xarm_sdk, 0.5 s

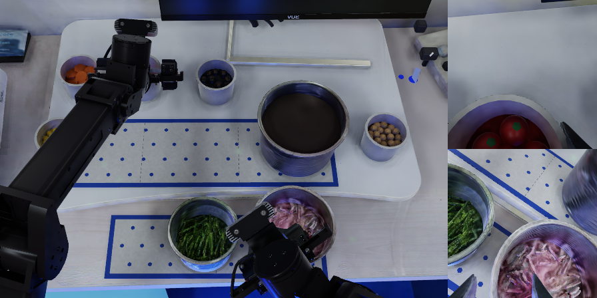R 282 -78 82, 74 24 -63, 49 -83 26, 40. L 644 140 62, 78 -1 -62, -3 -100 -1, 78. Camera -2 -2 857, 50 -2 -86, -2 -100 1
right.set_servo_cartesian([281.6, -78.2, 82.1, 157.7, -47.0, 47.5])
right.set_gripper_position(384)
left.set_servo_cartesian([644.1, 140.1, 62.3, -179.1, -51.7, -2.2])
left.set_gripper_position(752)

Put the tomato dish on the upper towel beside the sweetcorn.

right.set_servo_cartesian([281.7, -78.3, 82.0, 157.7, -46.9, 47.5])
right.set_gripper_position(390)
left.set_servo_cartesian([642.9, 140.9, 82.9, -179.9, -53.7, -1.0])
left.set_gripper_position(529)
